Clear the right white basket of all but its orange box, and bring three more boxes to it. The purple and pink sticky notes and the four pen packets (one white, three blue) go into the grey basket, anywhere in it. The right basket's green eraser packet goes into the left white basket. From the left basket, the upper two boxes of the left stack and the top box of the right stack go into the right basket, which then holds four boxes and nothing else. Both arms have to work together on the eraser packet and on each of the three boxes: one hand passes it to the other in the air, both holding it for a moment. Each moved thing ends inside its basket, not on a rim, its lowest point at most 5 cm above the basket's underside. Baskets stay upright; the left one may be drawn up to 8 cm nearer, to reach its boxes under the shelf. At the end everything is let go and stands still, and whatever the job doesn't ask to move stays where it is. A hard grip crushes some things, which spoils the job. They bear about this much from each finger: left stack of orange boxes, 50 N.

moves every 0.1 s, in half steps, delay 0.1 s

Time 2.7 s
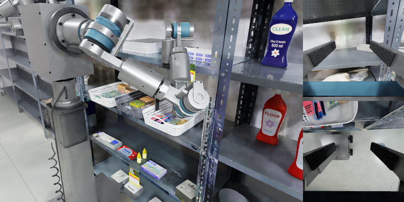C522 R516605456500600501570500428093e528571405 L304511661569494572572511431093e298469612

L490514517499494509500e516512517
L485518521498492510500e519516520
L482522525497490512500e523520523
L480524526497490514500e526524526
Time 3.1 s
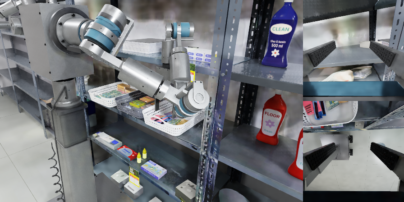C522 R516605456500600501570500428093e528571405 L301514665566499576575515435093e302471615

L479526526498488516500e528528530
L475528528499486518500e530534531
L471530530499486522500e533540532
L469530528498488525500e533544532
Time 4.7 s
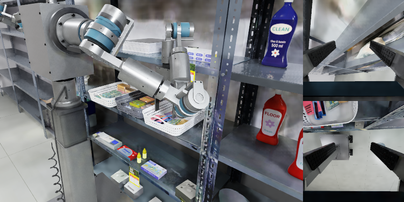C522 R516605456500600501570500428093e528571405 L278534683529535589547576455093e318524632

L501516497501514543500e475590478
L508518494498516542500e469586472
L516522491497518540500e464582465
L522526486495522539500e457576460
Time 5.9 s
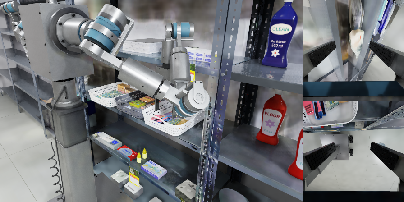C522 R516605456500600501570500428093e528571405 L294555668530570565455570445093e291563606

L527562430476530525500e441506442
L525560424474530522500e443496446
L520558420474528520500e446492449
L515554418474526520500e449486452
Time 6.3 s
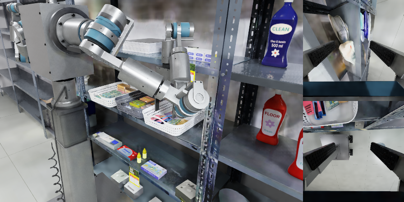C522 R516605456500600501570500428093e528571405 L300568653529585544432551447093e279564595

L510550415473524518500e453482455
L505544415474522515500e456480458
L502538417474520515500e460476461
L498534418475518513500e464474465
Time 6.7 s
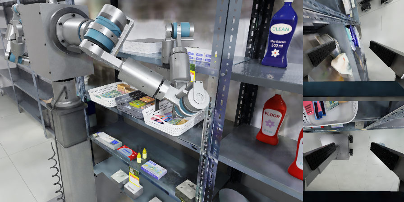C522 R516605456500600501570500428093e528571405 L302578635524595522418532452093e269561585

L498528423476518510500e467476468
L496522428478514509500e472474475
L494518435481512510500e476476480
L494512444482510508500e480478483
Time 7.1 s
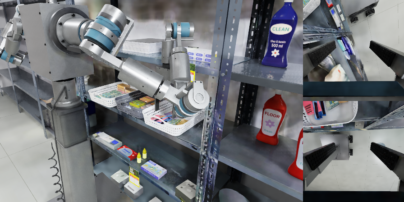C522 R516605456500600501570500428093e528571405 L301583619518598504411518458093e263556579

L495508452485508506500e483480485
L495506463489506505500e488486488
L495504474491506504500e492490492
L498502486494502502500e496494495
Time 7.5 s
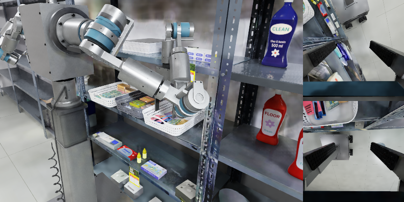C522 R516605456500600501570500428093e528571405 L300585610514599493408510462093e259553576

L500502496e498498496
hold
hold
hold
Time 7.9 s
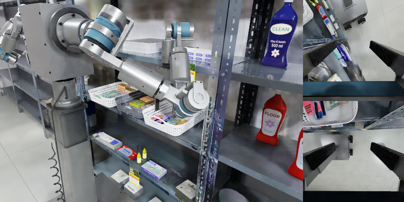C522 R516605456500600501570500428093e528571405 L300585609513599492408509462093e259552576

hold
L508506499498500496500e501506497
L534528492492496491500e508520492
L569554484485488485500e516538487
L605576475477482477500e526556480
L639590463470480471500e537568476
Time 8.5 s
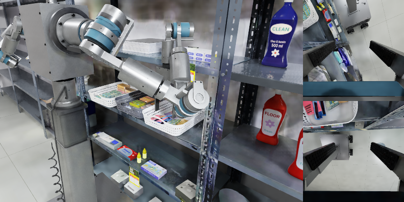C522 R516605456500600501570500428093e528571405 L310593606522596484411513456093e262558574

L667594449465478469500e547576473
L690590435461478469500e557580470
L705578420456480469500e567580468
L715560407454480469500e575578466
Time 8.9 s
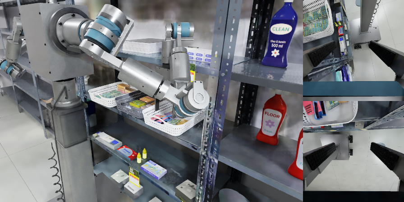C522 R516605456500600501570500428093e528571405 L347612595546582466424517437093e272573568

L714540399453482472500e578572465
L701518396457488475500e580562468
L679500400463490479500e574552471
L649488411468492485500e565540475
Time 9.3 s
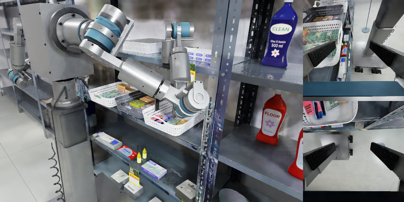C522 R516605456500600501570500428093e528571405 L390618574564557449435507425093e287587561

L609486430476496489500e551528483
L565488458486498493500e530516489
L526494485e512506497
L506500498
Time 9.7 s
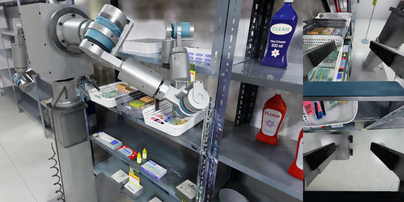C522 R516605456500600501570500428093e528571405 L409616561569545444437500422093e296592557

hold
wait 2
L501506502
L501514502
L500522504
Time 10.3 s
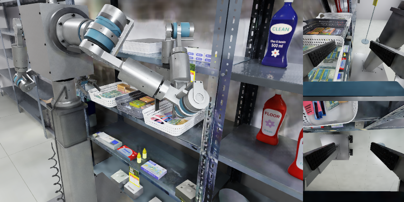C522 R516605456500600501570500428093e528571405 L410617562570545444437500422093e297592557

L500526504
L502526504
L498526501
L496526500
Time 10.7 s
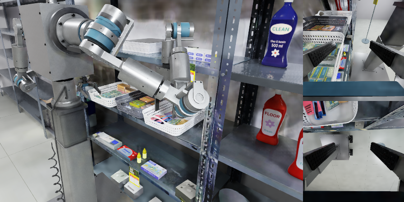C522 R516605456500600501570500428093e528571405 L410622563570545444437500422093e297593556

L496520500
L488510492
L480504484
L479502481
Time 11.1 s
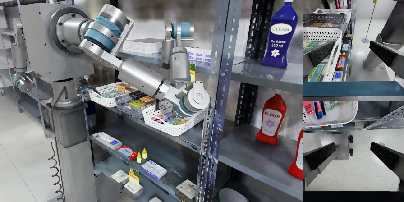C522 R516605456500600501570500428093e528571405 L408625562570545444437500422093e296592554

L478500479
L476500480
L476502480
L476502480
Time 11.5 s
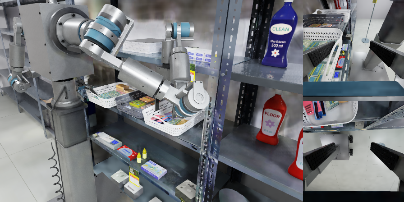C522 R516605456500600501570500428093e528571405 L404625558570544445438501422093e292591550

L478502479
L476502480
L476502480
L486500487
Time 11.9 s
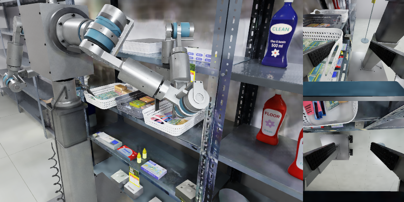C522 R516605456500600501570500428093e528571405 L400625555570544445438501422093e288589545

L492500491
L492502492
L497486497
L501468502
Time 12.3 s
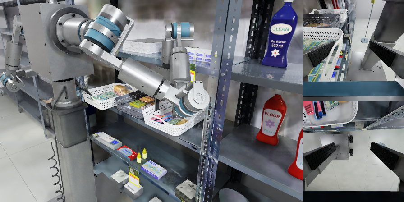C522 R516605456500600501570500428093e528571405 L398625553570544445438500422093e287588543

L501452502
L500442500
L500466500e487492516
L500492500e491494510
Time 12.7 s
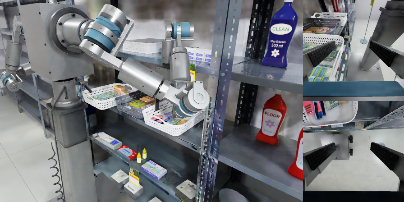C522 R516605456500600501570500428093e528571405 L398616552570544444438500422093e286587545

hold
hold
hold
R500504506e499502503
R503516523500506496500e498506510
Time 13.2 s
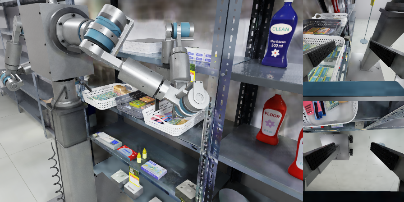C522 R517605456500600501570500428093e528571406 L398615553570545444438500422093e285587546

R505530543502510490500e493512518
R508540564507512486500e489516526
R508548581509514481500e485520532
R511552593510514476500e485520541
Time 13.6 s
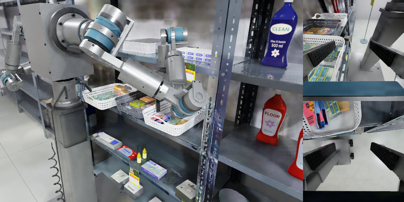C522 R518612467509600504564497423093e526574410 L398615553570545444438500422093e285587546

R513550603514512472500e482520545
R513544607518510471500e479522542
R510536611522506471500e479520542
R504524611524502470500e478518540
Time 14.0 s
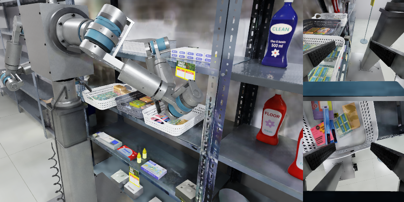C522 R521622488529595513556495417093e522578418 L398615553570545444438500422093e285587546

R497510606525498472500e479514542
R490500595524496475500e481512536
R489494581521494478500e485510530
R487490562517494484500e488506523
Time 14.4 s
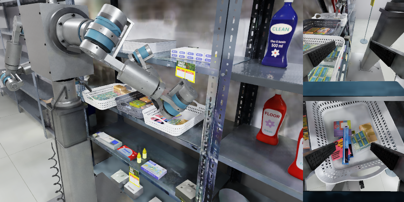C522 R520624509546584529555498417093e518581425 L398615553570545444438500422093e285587546

R491492536509496492500e493504514
R497496514e497502508
R499500503
hold
